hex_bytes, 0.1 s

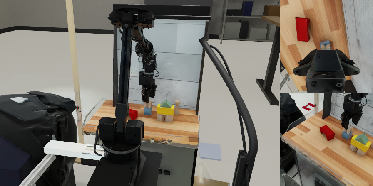R 38 378 845, 1 100 3, 44 -3 90, 45. Camera 451, 0 39 92, 100 -1 0

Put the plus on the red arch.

7FE7FF850800800800349
